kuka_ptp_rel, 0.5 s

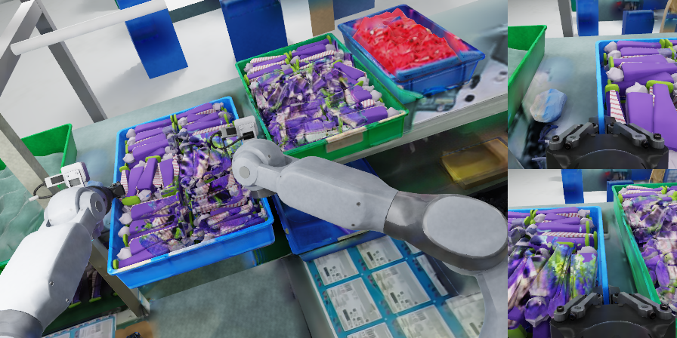R joints -129 -87 109 54 140 -28 48, 799 68 443, 83 8 -56, 10 -99 0, 9. L joints 103 55 -51 -64 -144 25 -10, 792 421 443, 83 9 -56, 10 -99 0, 9. Camera 1 7 1096, 75 6 -66, -12 -97 -22

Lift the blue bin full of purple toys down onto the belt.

R: PTP_REL {A1 1.67, A2 0.16, A3 0.59, A4 0.21, A5 1.47, A6 -1.19, A7 1.13}
R: GRIP(0.0)
L: PTP_REL {A1 -2.22, A2 -0.03, A3 0.13, A4 -0.55, A5 -0.20, A6 1.75, A7 -0.40}
L: GRIP(0.0)
